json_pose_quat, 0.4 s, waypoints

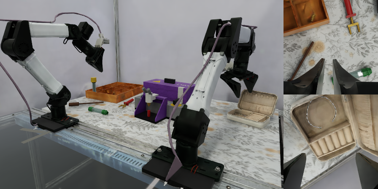R 483 -388 133, 32 7 -95, 79 -57 22, 70. L 265 288 219, 73 -20 -65, -26 -97 0, 13. Camera -482 -471 350, 81 53 -26, 55 -84 -1
{"right": {"position": [0.483, -0.388, 0.133], "rotation": [0.044, 0.870, 0.464, 0.158], "gripper": 0.070}, "left": {"position": [0.265, 0.288, 0.219], "rotation": [0.056, 0.901, -0.116, 0.414], "gripper": 0.013}}

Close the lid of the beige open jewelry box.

{"right": {"position": [0.541, -0.429, 0.156], "rotation": [0.188, 0.799, 0.543, 0.175], "gripper": 0.091}, "left": {"rotation": [0.059, 0.902, -0.116, 0.411], "gripper": 0.014}}
